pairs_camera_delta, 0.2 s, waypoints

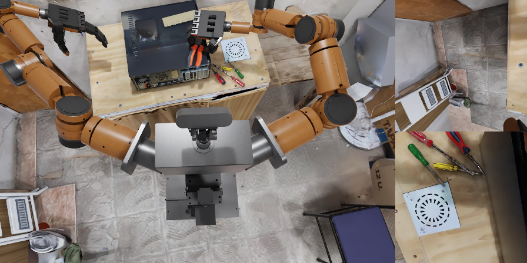R 16 -453 1247, -2 25 97, 70 69 -17, 62, tips -95 -72 151, -111 -135 156, -89 -156 151, -38 -91 42, -19 -109 35. L -592 -411 1176, -26 72 65, 52 -46 72, 151, tips -94 47 167, -181 206 117, -157 230 115, -36 90 44, -18 109 35. Camera 1280, -1 -27 -96

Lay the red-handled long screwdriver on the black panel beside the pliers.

R: position x=+0 y=+0 z=+0 rotation rx=+0.0 ry=-0.1 rz=+0.0 grip=-1 thumb thumb_x=+0 thumb_y=+0 thumb_z=+0 ring ring_x=+0 ring_y=+0 ring_z=+0 little little_x=+0 little_y=+0 little_z=+0 | L: position x=+0 y=+0 z=+0 rotation rx=+0.0 ry=-0.1 rz=+0.0 thumb thumb_x=+1 thumb_y=+0 thumb_z=+0 index index_x=+0 index_y=+0 index_z=+1 middle middle_x=+0 middle_y=+0 middle_z=+1 ring ring_x=+0 ring_y=+0 ring_z=+0 little little_x=+0 little_y=+0 little_z=-1
